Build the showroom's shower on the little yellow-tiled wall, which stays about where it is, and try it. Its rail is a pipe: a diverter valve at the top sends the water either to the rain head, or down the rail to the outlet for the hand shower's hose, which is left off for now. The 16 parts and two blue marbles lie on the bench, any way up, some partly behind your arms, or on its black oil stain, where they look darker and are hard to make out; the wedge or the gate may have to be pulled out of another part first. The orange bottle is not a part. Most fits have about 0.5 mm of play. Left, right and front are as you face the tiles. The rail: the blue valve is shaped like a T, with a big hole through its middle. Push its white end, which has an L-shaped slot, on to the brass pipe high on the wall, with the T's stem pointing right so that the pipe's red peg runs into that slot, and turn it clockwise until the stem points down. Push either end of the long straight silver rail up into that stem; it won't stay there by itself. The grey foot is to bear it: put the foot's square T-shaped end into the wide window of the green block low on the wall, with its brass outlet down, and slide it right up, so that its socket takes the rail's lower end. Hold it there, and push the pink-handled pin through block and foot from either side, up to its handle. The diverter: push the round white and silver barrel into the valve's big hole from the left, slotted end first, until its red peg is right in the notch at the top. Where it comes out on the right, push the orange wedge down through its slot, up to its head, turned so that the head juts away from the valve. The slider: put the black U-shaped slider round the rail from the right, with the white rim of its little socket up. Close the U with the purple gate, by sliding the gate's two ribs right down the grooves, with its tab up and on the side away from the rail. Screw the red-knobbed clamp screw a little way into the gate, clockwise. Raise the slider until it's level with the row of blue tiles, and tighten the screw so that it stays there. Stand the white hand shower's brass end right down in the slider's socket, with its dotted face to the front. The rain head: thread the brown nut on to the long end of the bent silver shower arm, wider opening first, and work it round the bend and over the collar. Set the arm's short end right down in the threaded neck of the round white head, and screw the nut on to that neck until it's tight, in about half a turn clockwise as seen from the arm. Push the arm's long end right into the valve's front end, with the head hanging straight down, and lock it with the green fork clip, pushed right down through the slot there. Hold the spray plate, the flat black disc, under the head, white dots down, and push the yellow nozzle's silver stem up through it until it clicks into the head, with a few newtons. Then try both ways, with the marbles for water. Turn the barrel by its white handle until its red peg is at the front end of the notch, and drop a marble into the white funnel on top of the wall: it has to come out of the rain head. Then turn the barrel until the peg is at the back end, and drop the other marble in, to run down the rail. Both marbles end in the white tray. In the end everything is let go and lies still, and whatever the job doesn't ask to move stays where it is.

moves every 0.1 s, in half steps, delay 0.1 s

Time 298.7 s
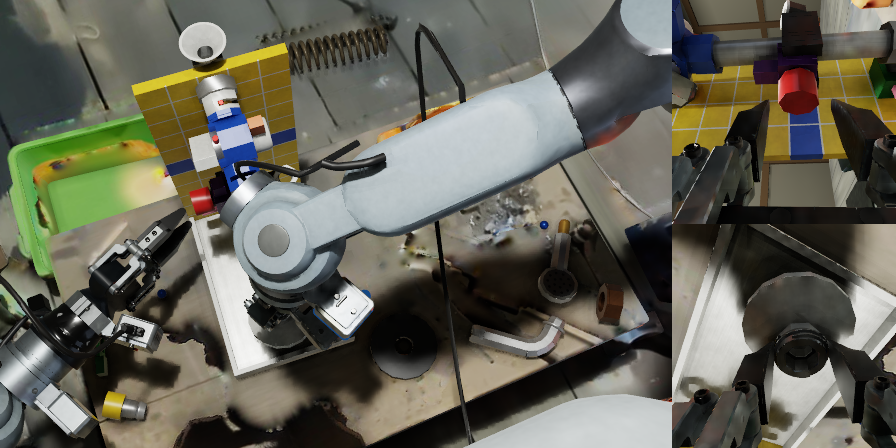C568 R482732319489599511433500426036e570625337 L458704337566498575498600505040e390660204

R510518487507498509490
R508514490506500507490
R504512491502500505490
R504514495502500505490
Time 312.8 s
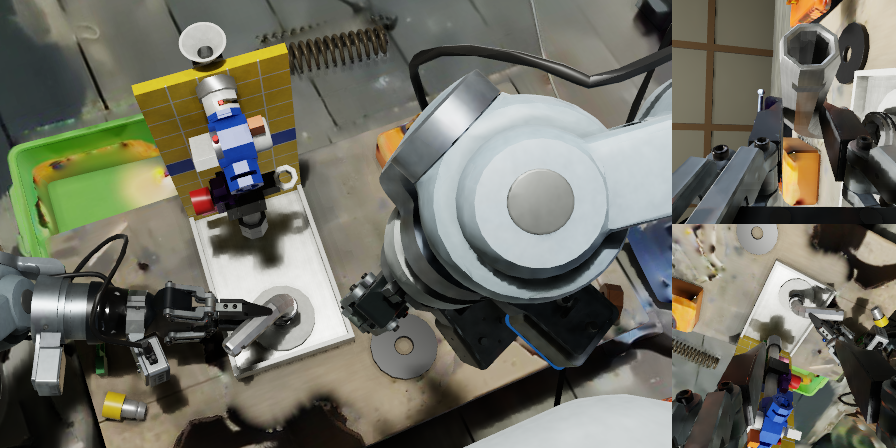C568 R507656300481597518433501425047e608566305 L481718312598518503483597486022e394635254

L490502503494496500490e511476526
L494504498
hold
hold
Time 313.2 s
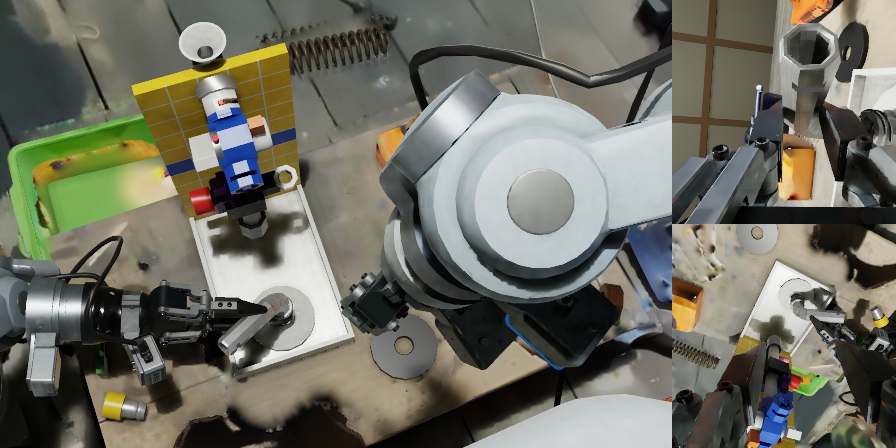C568 R507656300481597518433501425047e608566305 L479718312598517504484597482022e395632257

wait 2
L499506502
L497512503
L497514501e516494524
L500512500e517486528
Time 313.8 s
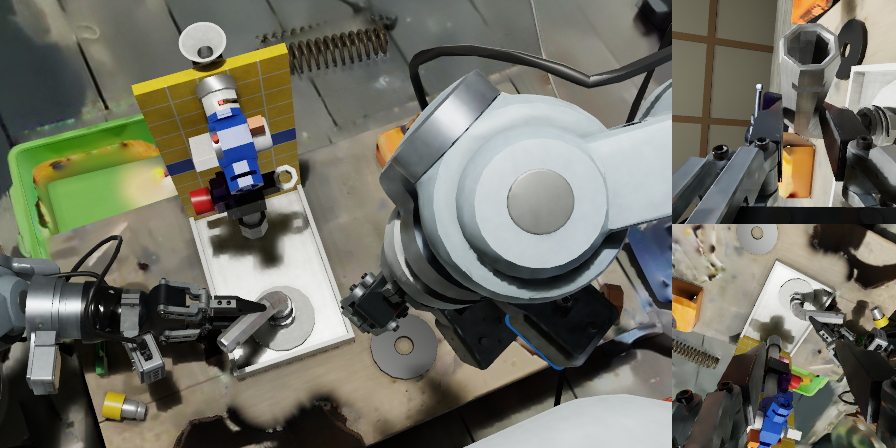C568 R507656300481597518433501425047e608566305 L479719313598517505484597482022e396632258

L498510495
L495508496
L498512499
L500516500e515500521
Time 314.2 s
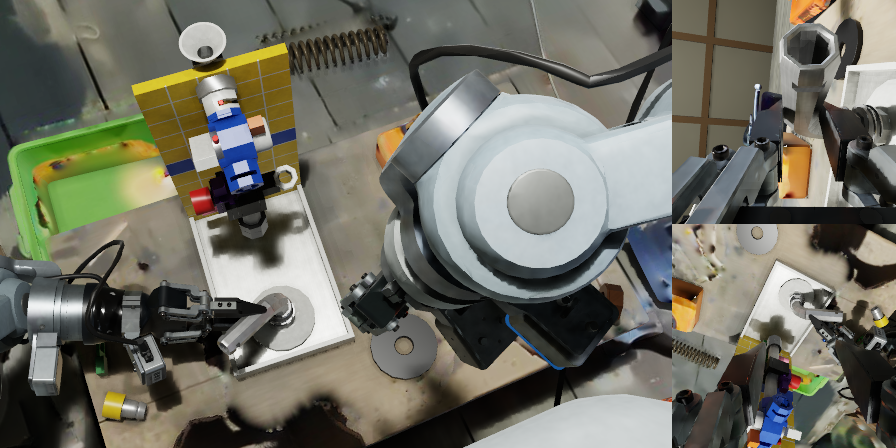C568 R507656300481597518433501425047e608566305 L479720313598517505484597482022e398631262

L501516496e518498524
L500514496
L496510499
L500506500
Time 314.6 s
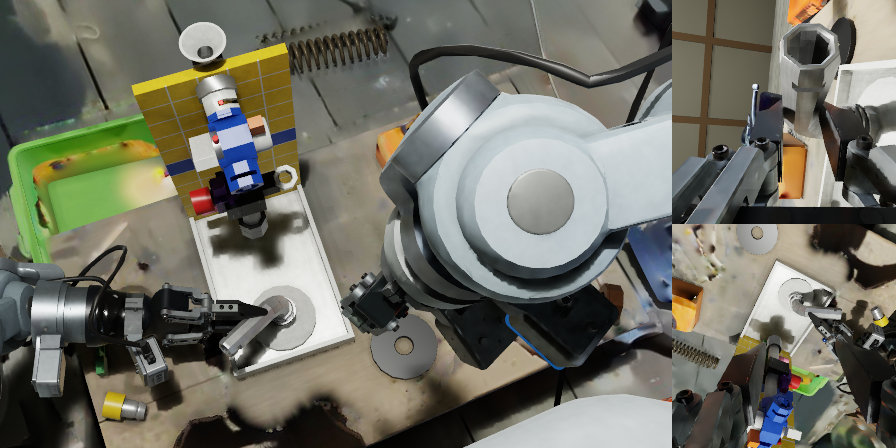C568 R507656300481597518433501425047e608566305 L479722313598517504484597482022e400632264

L501504498
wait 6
R515516506492514503500 L500502500502500501514
R531532514485528505500 L500502500502500501513
R543544517483534504518 L482498497499500502511
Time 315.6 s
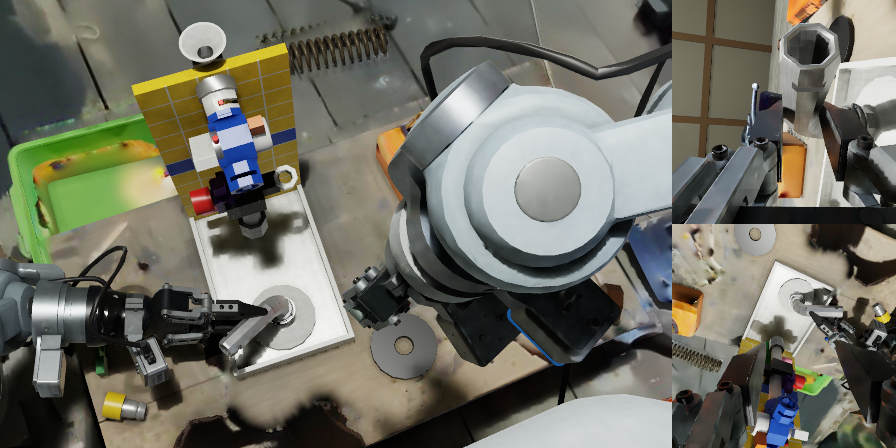C568 R508658301480597516429497430047e610568305 L479723313598517505484597483026e401632264

R543546515483534504518 L463494496
R542548513481534503512 L451492500e498490499
R542546513481534503500 L454494503e499492502
R542546513483534504500 L467496502
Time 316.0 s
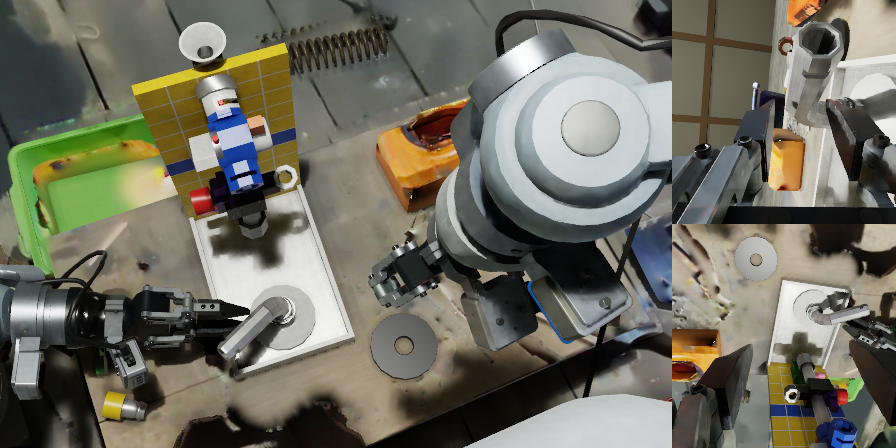C568 R516666305480597510414487451064e620579304 L473722312598517505484597482033e400631264

R543546511483532504500 L480496503
R542546508481532503500 L487498501
R541544510483534506500 L491500501
R541544512483534504500 L496500500
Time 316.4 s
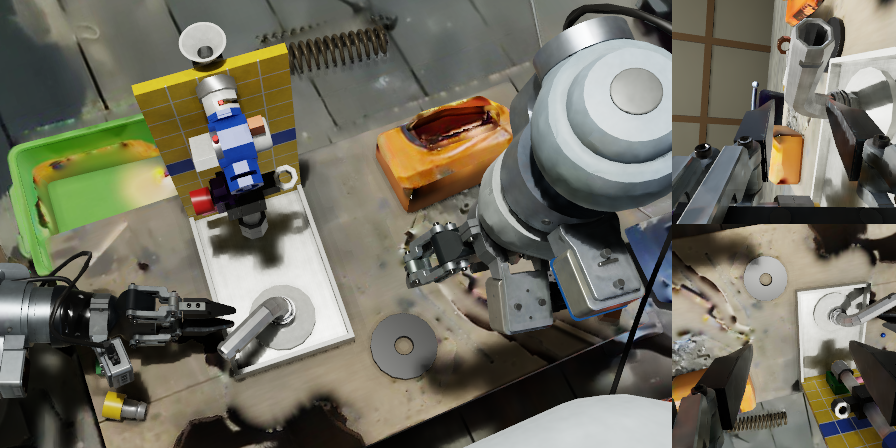C568 R524675309478597504405479475064e630591300 L470721312598518504483597482033e400630264

R539544509483534504500e542556465 L496500500
R539544511483536504500e542560461 L496500500
R541542512483536506500 L496498500
R541542512483534506500
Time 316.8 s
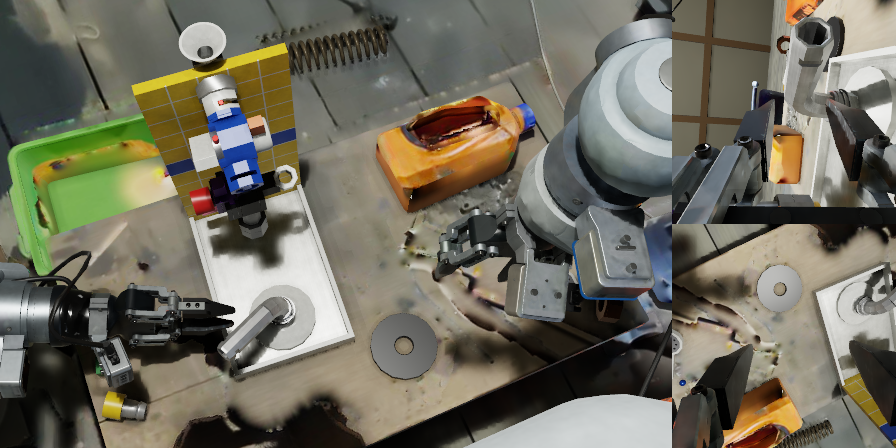C568 R532683311475597499403475501064e639604293 L470721313598518504483597482033e400630264

R539542509483536504500
R539542509485536505500
R541542510485534505500
R542542508483536506500
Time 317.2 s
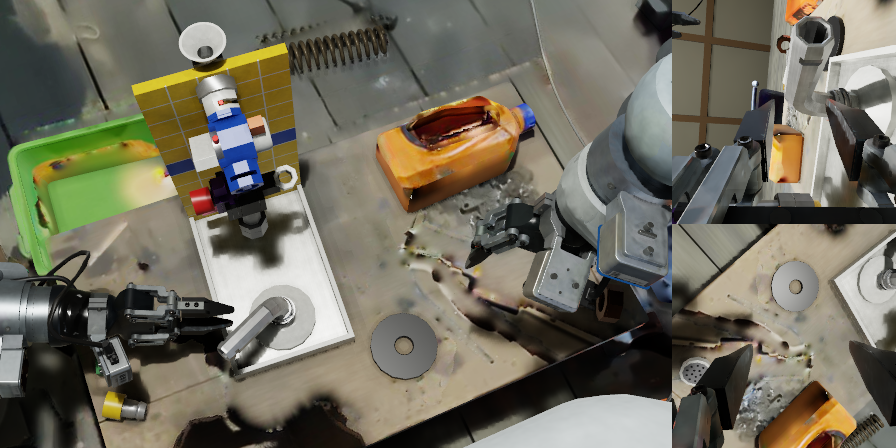C568 R541691314471596496408473528064e646621282 L469721313598518505483597482033e400630264

R541542510484536507500 Le505500509
R542542508485536505500 Le507500509
R542542508485536505500e509530439
R543540511485536505500e509512439 L504500501
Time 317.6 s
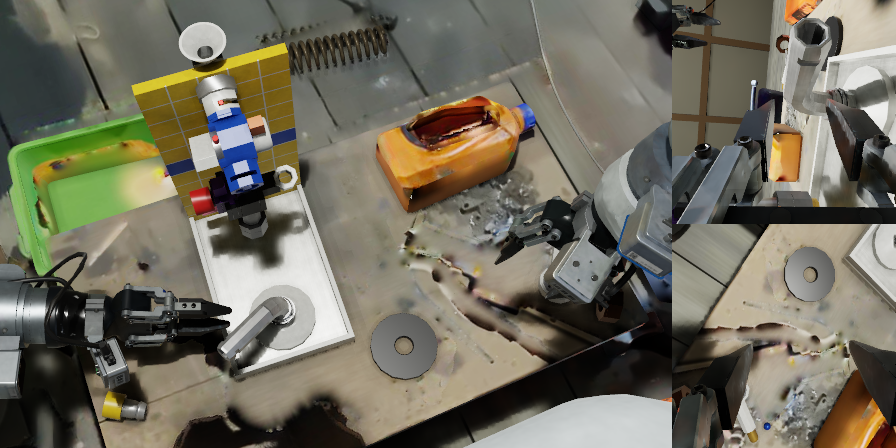C568 R549700316466594493419474553064e648636269 L469721312598518505483597482033e400629264

R548542508485536505500 L504500501
R548542508487536506500 L504500501
R548542508487536506500e507496445
R548540508488536504500e508478454
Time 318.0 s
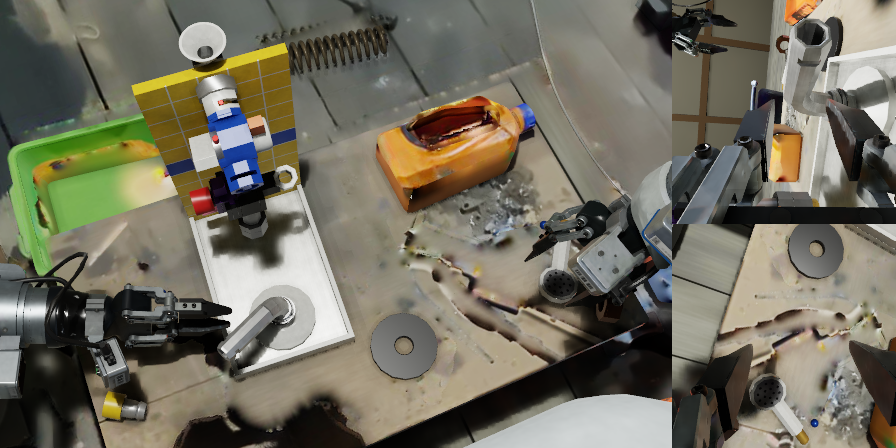C568 R558708318460591494436477573064e649640256 L469721312598518505483597482033e400629265

R552542504486538503500
R551540503485538505500
R550540505485536505500e500488461
R551542503488536504500e503480467
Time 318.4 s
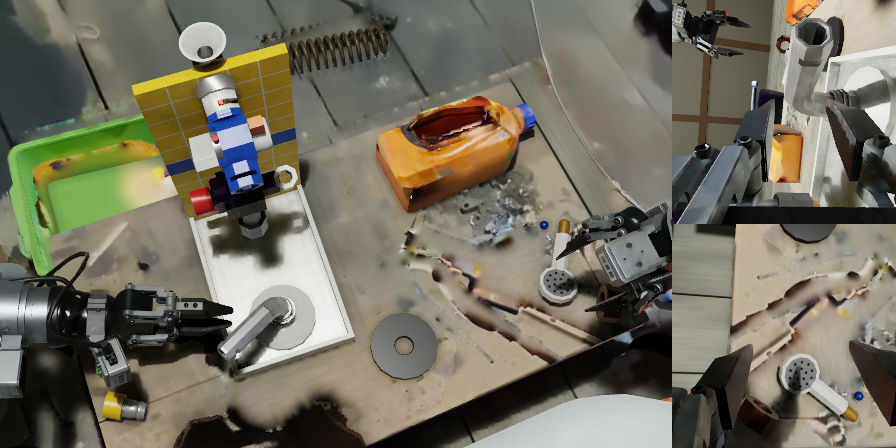C568 R567716320456590497458483589064e650638247 L469721312598518505483597482033e400629265

R555542503488536502500
R552540499486538503500
R551540501487538506500
R548538500488534504500e498494473
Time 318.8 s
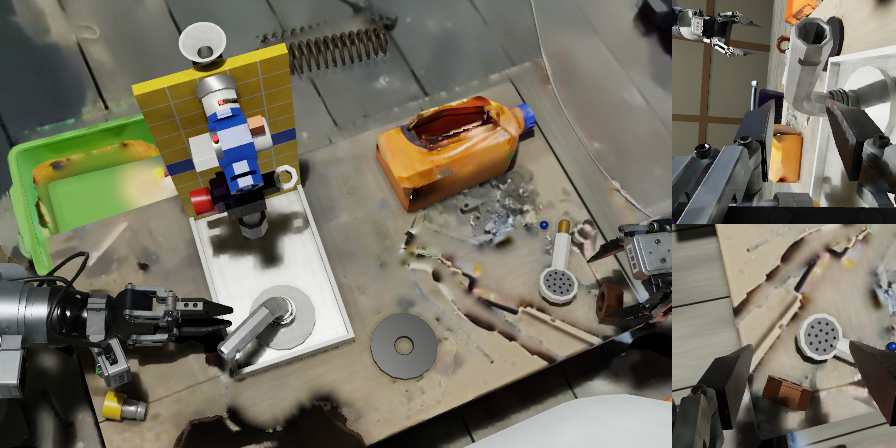C568 R577724321453588501483490598064e650637240 L469721312598518505483597482033e400629265

R543534500490530503500e499490480
R533526498492522503500
R527522496492518503500
R522518498493516501500
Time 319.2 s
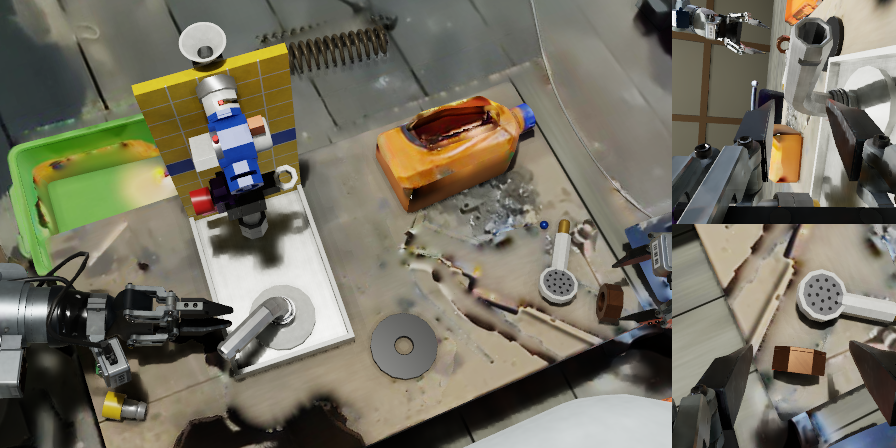C568 R585730321451587505502495600064e649636235 L469721312598518505483597482033e400630265

R518514498496514500500
R515510500497512501500
R513510499497510501500
R509508499497506501500
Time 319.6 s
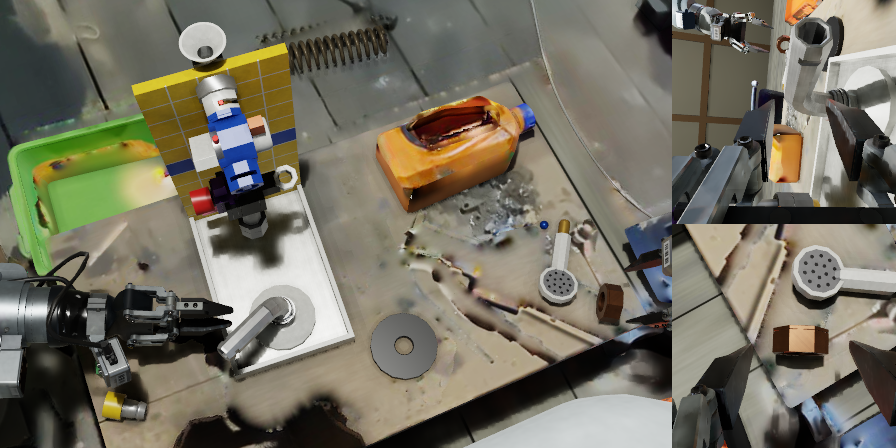C568 R589732321451587507511498599064e648637234 L469721312598518505483597482033e400630265

R506506500497506501500
R509508499497508501500
R509508499497508501500
R504504500
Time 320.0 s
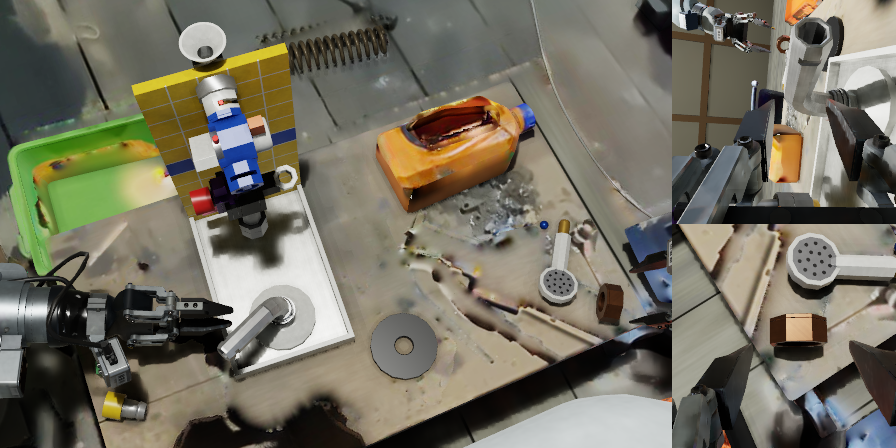C568 R590734321451587507515500599064e648638233 L469721312598518505483597482033e400630265

hold
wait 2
R491514501
R484528502
R481532499
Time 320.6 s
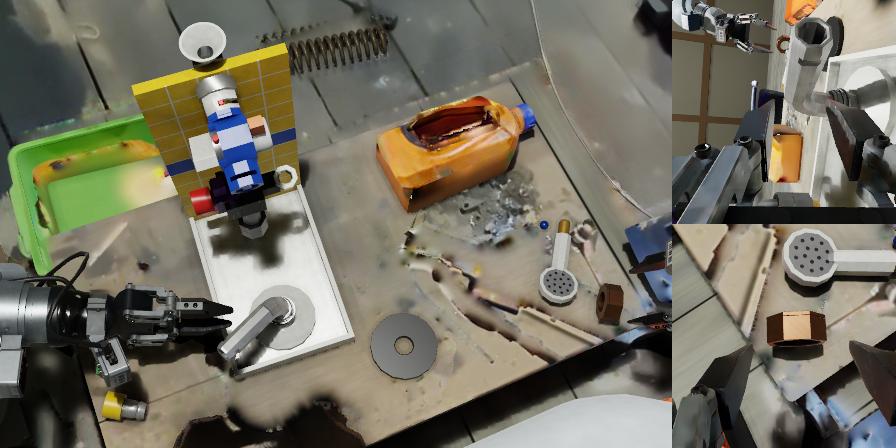C568 R590736322451587508517500599064e648638233 L469721312598518505483597482033e400630265

R483530500
R487524499
R491520501
R493514501
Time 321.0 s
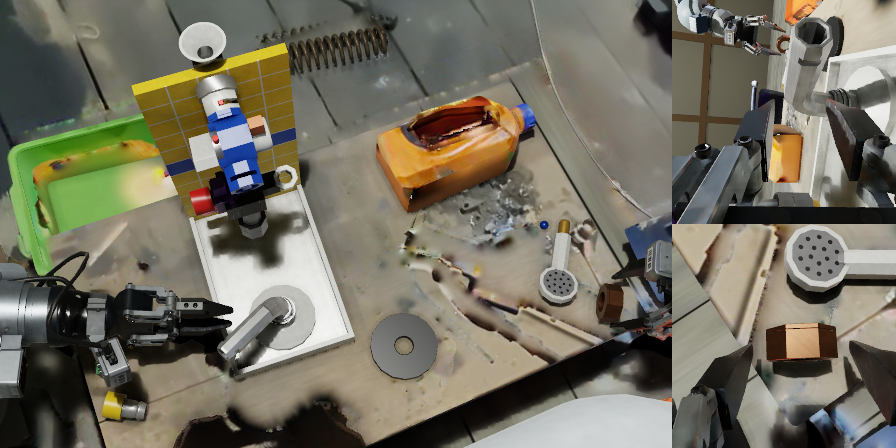C568 R587741322451587508517500599064e648639236 L469721312598518505483597482033e400630265

R496510500e504492512
R498504499501500498460e503490508
R501502496500500500460
R499500497500500500460
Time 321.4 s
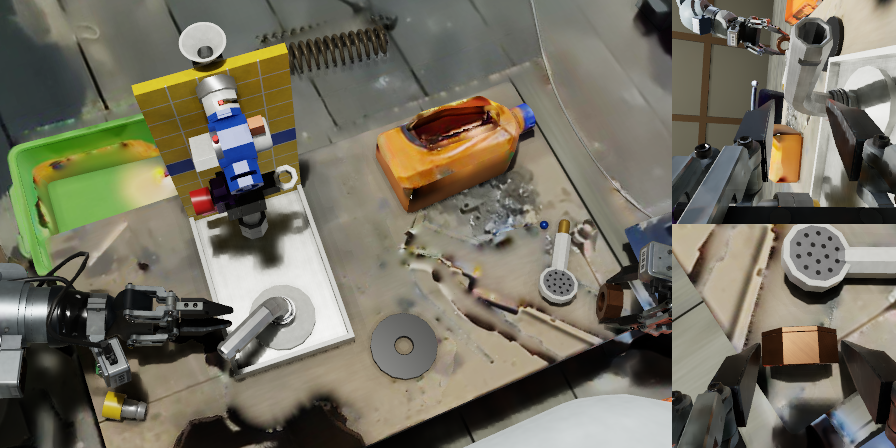C568 R586743322451587508517500599049e649639238 L469721312598518505483597482033e400630265

R498500499500500500460
R498500499500500500460
R498500499500498500460
R498482499
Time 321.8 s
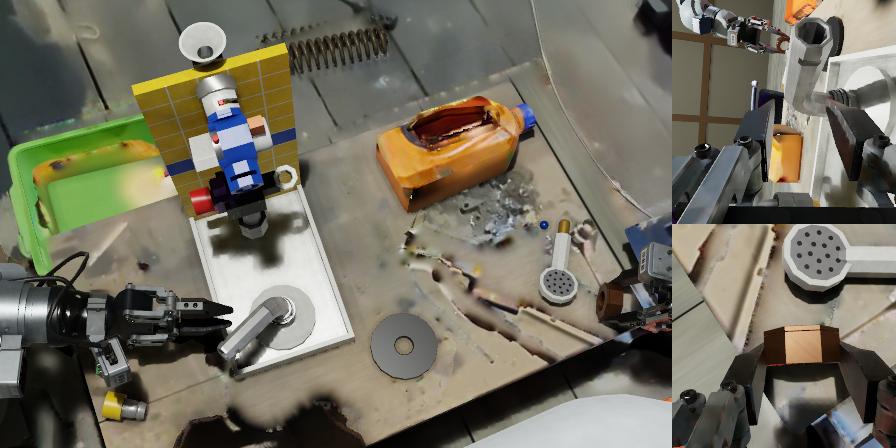C568 R586743322452587508517500599045e649638238 L469721312598518505483597482033e400630265

R498466499
R497460501
R498462499
R498472499
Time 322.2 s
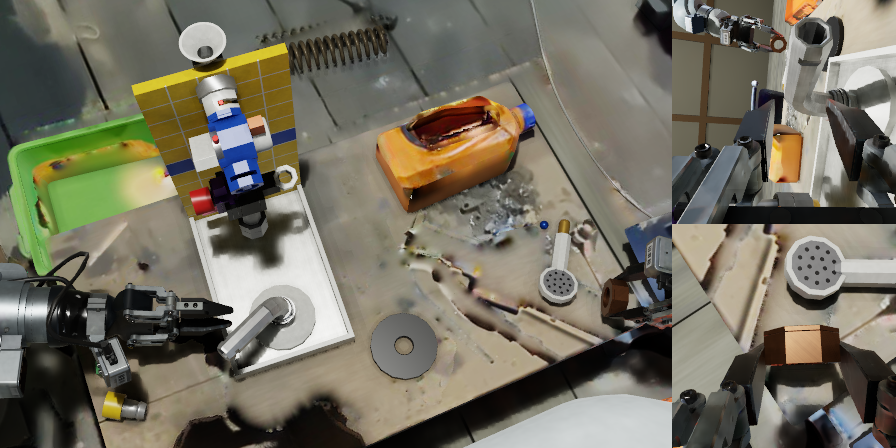C568 R586737322452587508516500599045e649638236 L469721312598518505483597482033e400630265

R497480501
R498490499
R498496499
hold
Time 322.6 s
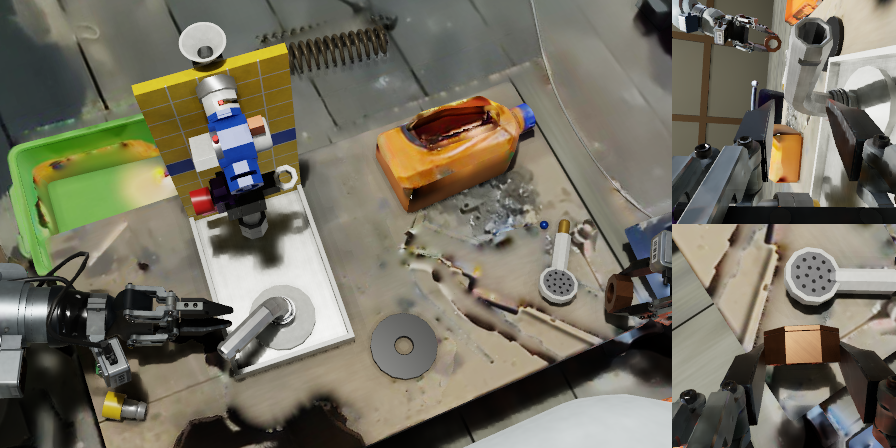C568 R586734322452587508516500599045e649637235 L469721312598518505483597482033e400629265

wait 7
R471486497499500508490 L500480506501498507500
R444474495498498516490 L499462514504496517500
R431468496497496518490 L497444518507496520500
R458482496498498510490e503496514 L500462506504498510500
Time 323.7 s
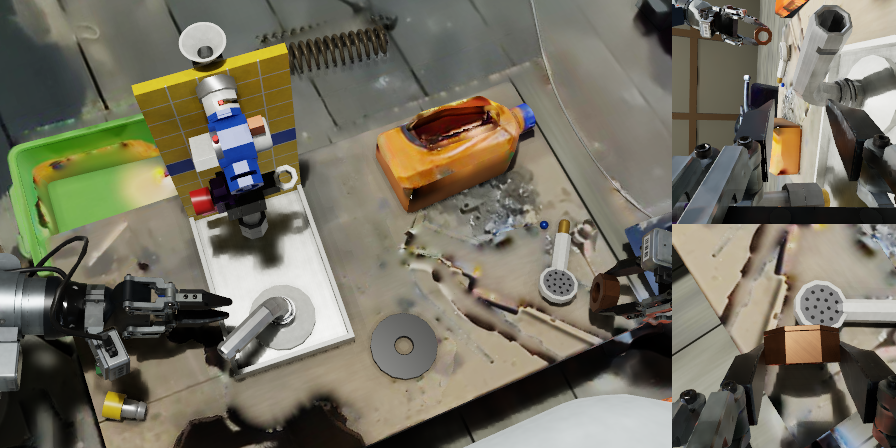C568 R579730321445583507516503599045e649638235 L469718315596526507475595484033e398621263

R458482496498496510490e504492517 L503462503502498512526
R447476494497496514490 L502460505499496519526e511410500
R431470494498496516490 L503438514503496519518e521388502
R457482496500496511490 L504464501501500513505
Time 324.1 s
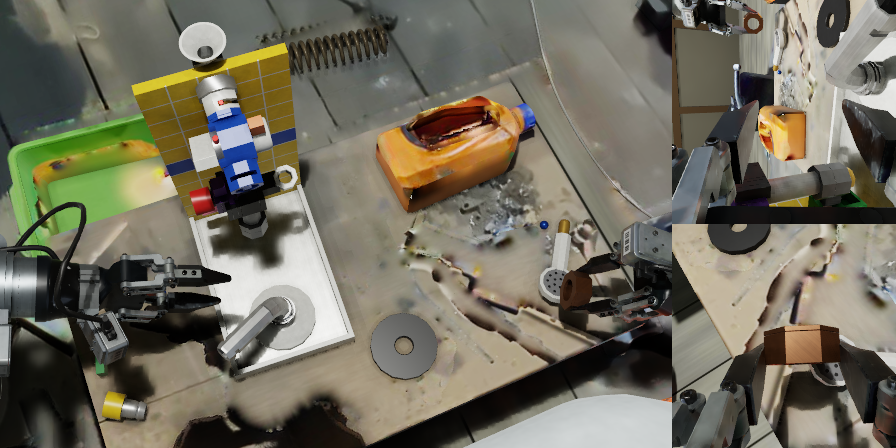C568 R569725321437578504514506599045e649638238 L469709318593536511466593484056e398607261

R459482495500496511490 L503466497501498513500
R444474495496498516490 L504458501502496518500
R431468494497496518490e505492530 L507438509503496520500e536396491
R458482496500496511490e506488524 L506462502501498513500e539426505
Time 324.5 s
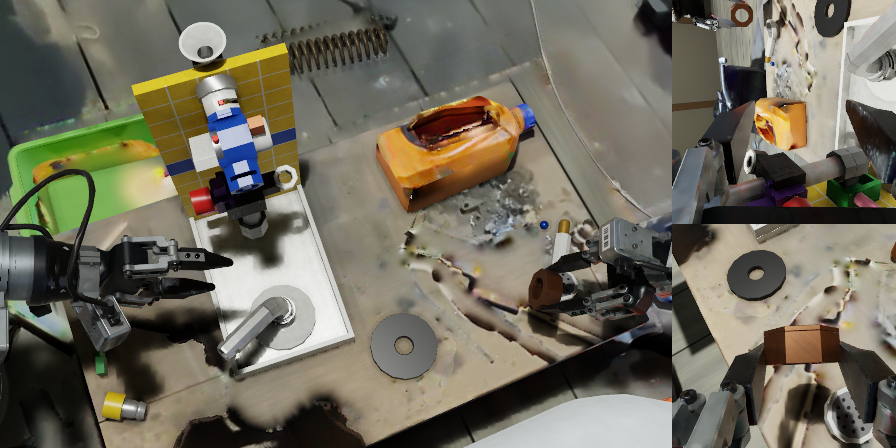C568 R558720320429571502512508599045e649639240 L469701320587547514455588484059e401591259

R461486491498496510490 L506466496501500513500
R446476489497498514490 L501460496500494517500
R433468490498496516490 L507442503502496522500
R459482495498496510490e503494525 L508464497501500513500e545434494
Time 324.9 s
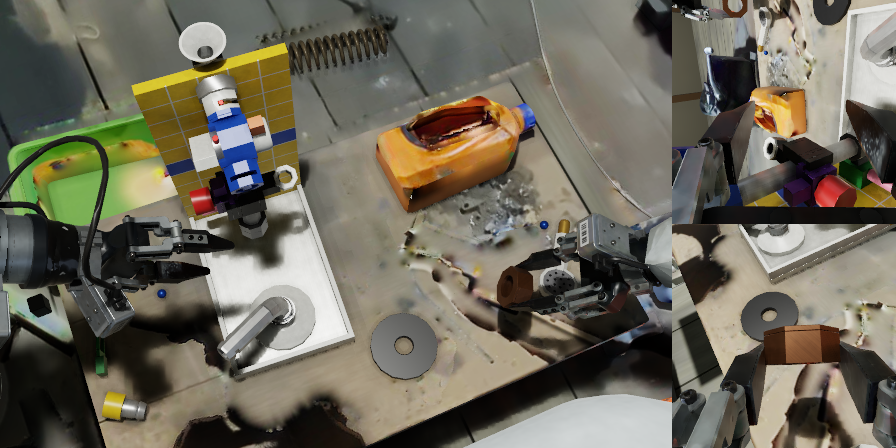C568 R548715318423564500509511599045e650639244 L470693321580557517445582484059e408576258

R459482495498496510490e503492529 L509466493501498513500e552436493
R447474492497496514490 L507464488499494519500
R435468489497496518490 L513446490502496522500
R459482495500496511490 L508468490501500513500
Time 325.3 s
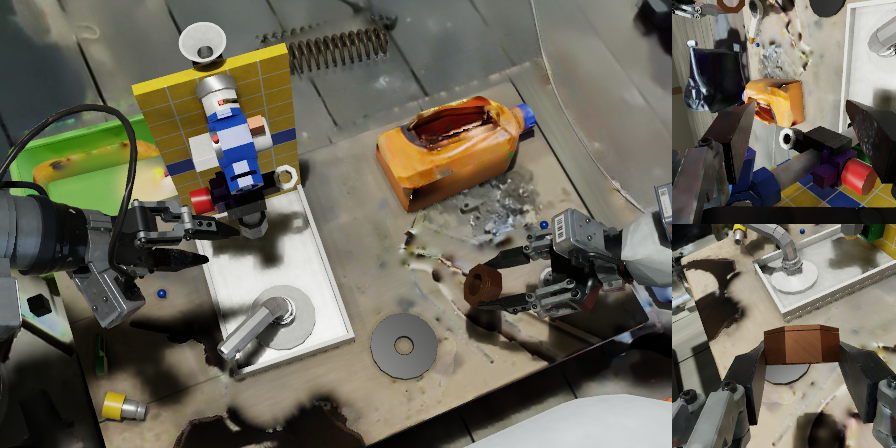C568 R537710317417556498506513599045e650638249 L471685321573566520436575482059e419562254

R460482493498496510490e501492530 L514472482499500513500
R445472493498496516490 L517468472497498518500
R435468489497496518490 L525456469497500523500e550438445
R462482492498498510490 L515474478499500514500e511470455
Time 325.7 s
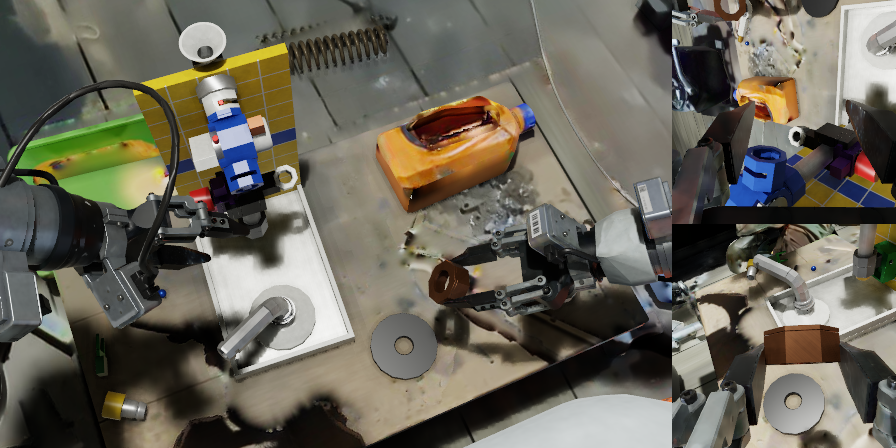C568 R527704316411546495502515599045e650637256 L474678318563575521428567481059e428551248

R461480491498496510490e499484540 L522478477498500510500
R445472493499496514490e497476561 L523480468497500514500
R436470487498494516490 L528474462495502517500e531466454
R463484490498496510490 L517486474496502509500e489490463
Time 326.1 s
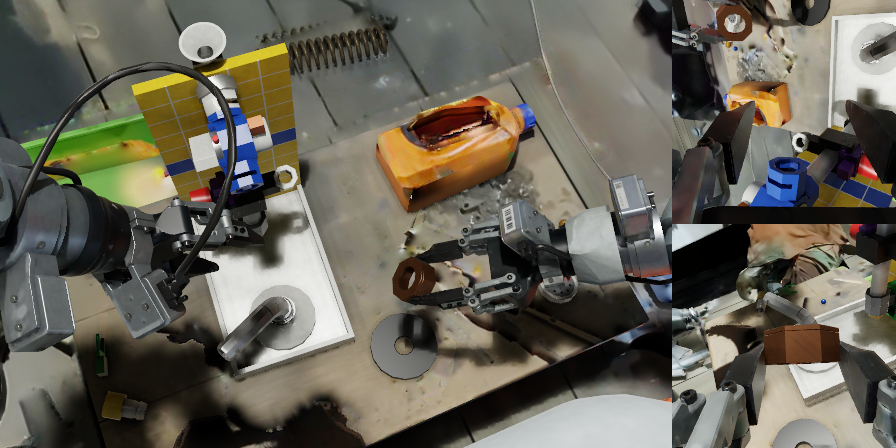C568 R517699315407537493499516599045e649635265 L477674313555581520421558479059e435544241

R463484490499496508490 L517488485499502502500
R447472492497496514490 L510494485498500506500
R437464490498494516490e483564510 L512494481497502507500e489498478
R461480495498498510490 L508496486e465508480
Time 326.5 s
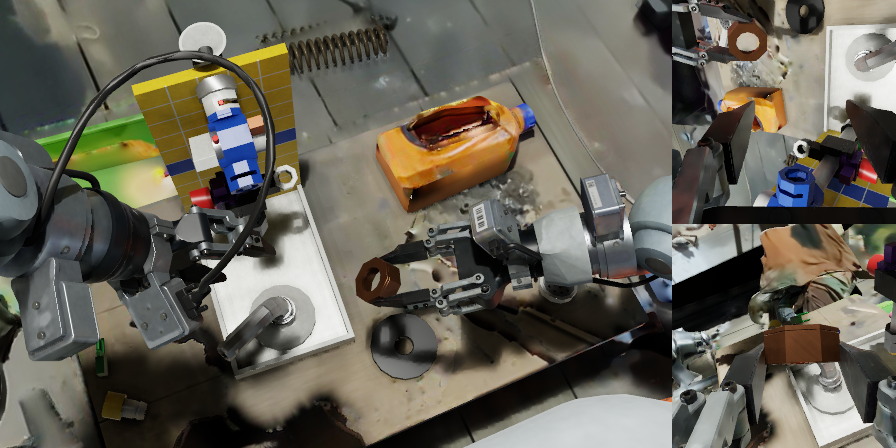C568 R507694313405528490495518598045e647636272 L480672310551584518418554478059e435542236

R458474498499498513490 L509496493
R447470494499496514490e468608472 L507500494
R440464493498496516490e455622467 L502502494
R461474502499500513490 L501502496e469514492
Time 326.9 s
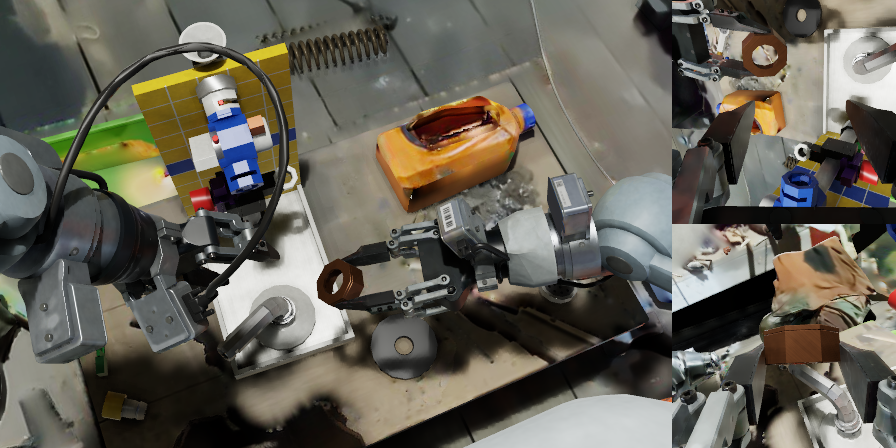C568 R497688311403519487491519598045e643653269 L481671310550585518418553479059e431543234

R469480503501500509490 L501502496e462516492
R468484500499498508490e461568480 L505498498
R468484498499498508490e453578473 L503498497
R474484505499502508490
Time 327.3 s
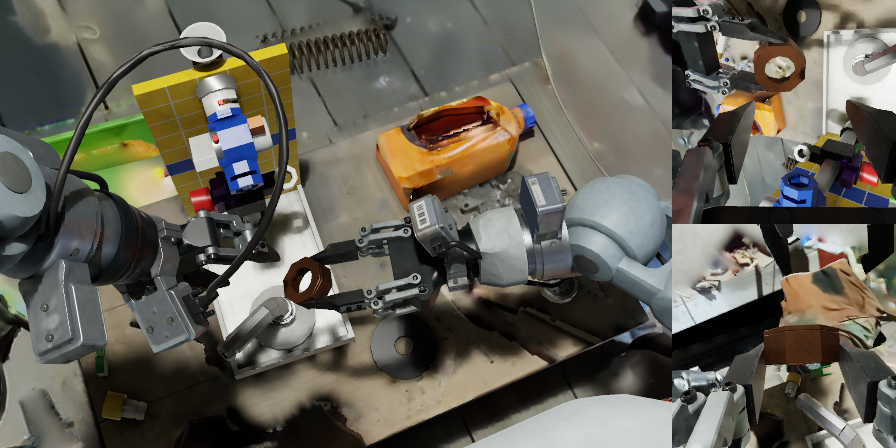C568 R490684310402512485488519597045e635668265 L481671309550585517418553479059e427545233

R481488505500500506490
R484494502e465546480 Le479510494
R487498501499500502490e458552470 Le477510493
R487490506498502506490
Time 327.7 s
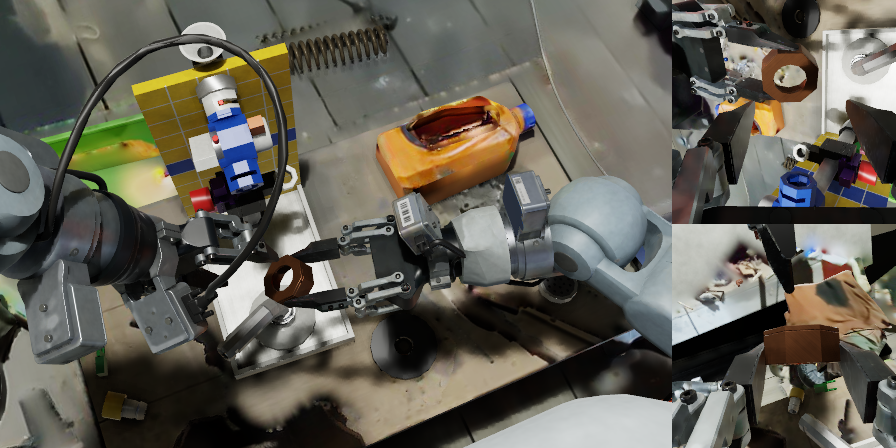C568 R486681310402508485486519597045e629677262 L480671309550585517418553479059e426546233

R488494502
R488496502499500502490e462536481
R489498500e457544474
R496494505
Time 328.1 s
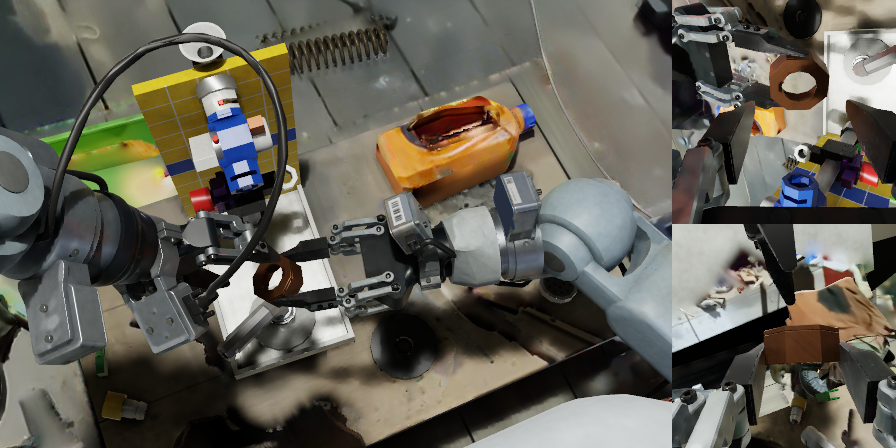C568 R483680310401506484486519597045e623683258 L481671309550585517418553479059e425546233

R500500504
hold
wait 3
L507514503
L514524503
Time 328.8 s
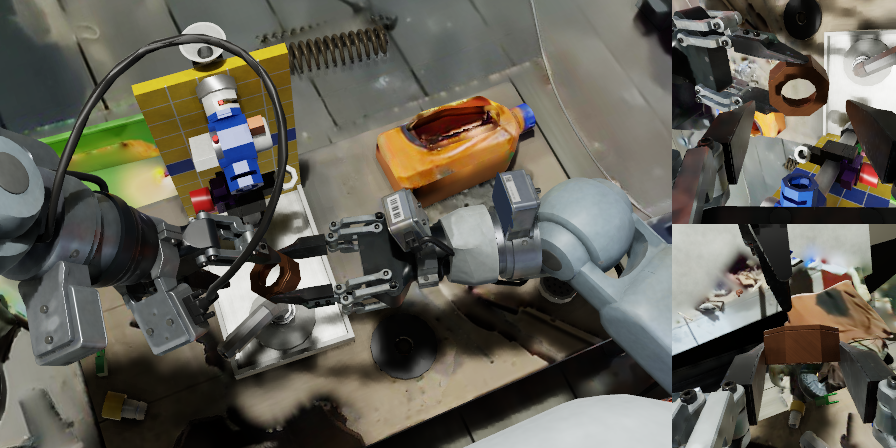C568 R483679310401505485486519597045e621686257 L481671309550585518418553479059e425546233

L513522499
L513516499
L512516503e489512513
L511516500e486514514
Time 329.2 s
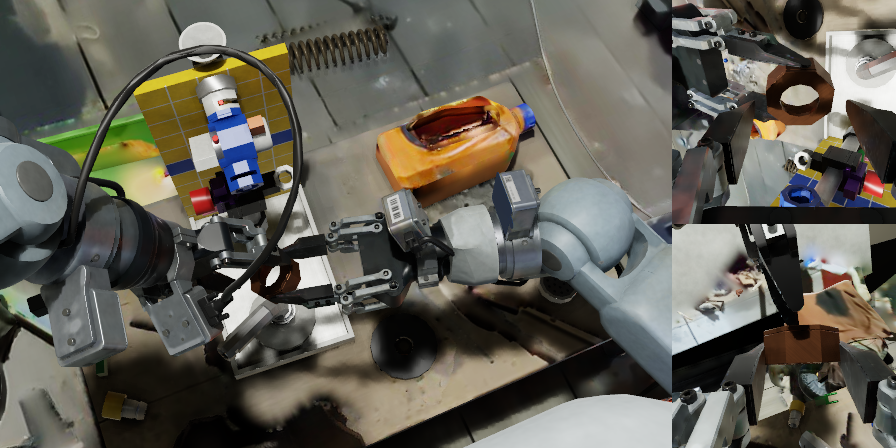C568 R483679310401505485486519597045e621686257 L483675310550585518418553479059e424548237

L508510501
L506508500
L506510502
L506512500
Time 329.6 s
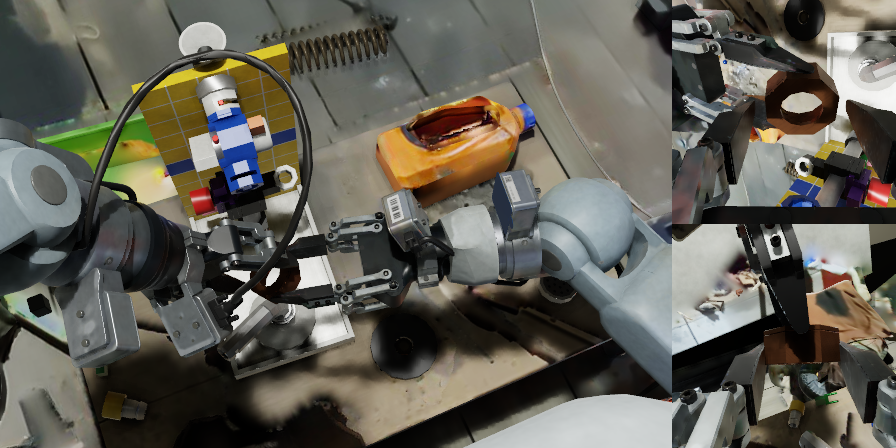C568 R483679310401505485486519597045e621686257 L485678310550585517418553479059e423550239

L506510500e491510507
L506508500e487510506
L504502500
hold
